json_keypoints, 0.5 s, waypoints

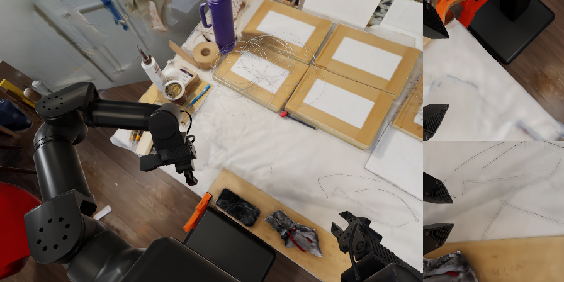R 362 -257 117, 27 13 -95, -96 9 -26, 29. L 248 249 62, -4 -1 -100, 70 71 -3, 90. Camera 216 -26 915, 18 30 -94, 55 -82 -16
{"right": {"points": [329.3, -271.6, 231.3, 385.7, -258.8, 123.3, 338.3, -254.3, 110.3]}, "left": {"points": [252.3, 249.5, 182.0, 286.2, 287.9, 60.3, 209.1, 209.7, 63.8]}}

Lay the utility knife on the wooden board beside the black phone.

{"right": {"points": [328.7, -271.1, 230.8, 385.4, -258.2, 122.9, 337.3, -253.7, 109.7]}, "left": {"points": [273.9, 407.7, 187.8, 278.5, 459.6, 66.6, 255.6, 352.4, 69.4]}}
